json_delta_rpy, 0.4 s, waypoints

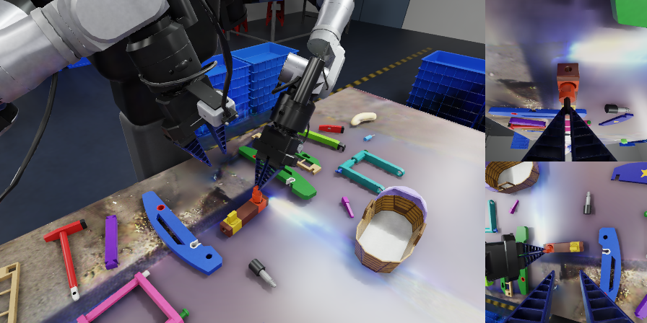R 347 -74 227, 27 29 -92, 5 -96 -28, 36. L 334 55 70, 4 -50 -87, 99 12 -2, 8. Camera 720 -321 550, -61 51 -60, 64 77 0

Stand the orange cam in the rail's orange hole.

{"right": {"position": {"x": 0.0, "y": 0.0, "z": -0.1}, "rotation": {"roll": -0.1, "pitch": 0.0, "yaw": 0.0}, "grip": 0.36}, "left": {"position": {"x": 1.6, "y": 0.9, "z": -5.3}, "rotation": {"roll": -0.3, "pitch": 0.0, "yaw": 0.4}, "grip": 0.00}}
